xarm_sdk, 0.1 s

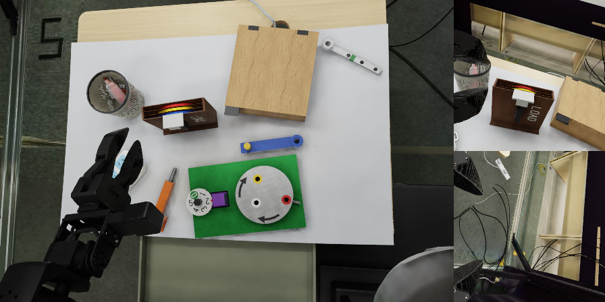R 486 -335 195, 79 22 -57, 27 -96 0, 92. L 237 520 201, 81 -6 -58, -57 -29 -77, 32. Camera 147 216 865, 10 17 -98, 3 -99 -17
right.set_servo_cartesian([486.0, -335.2, 195.2, -179.8, -55.3, 15.6])
right.set_gripper_position(850)
left.set_servo_cartesian([237.1, 520.0, 201.1, -127.1, -15.6, -82.5])
left.set_gripper_position(297)

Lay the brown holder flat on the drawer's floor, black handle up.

left.set_servo_cartesian([225.3, 512.1, 199.7, -126.5, -24.0, -77.7])
left.set_gripper_position(304)
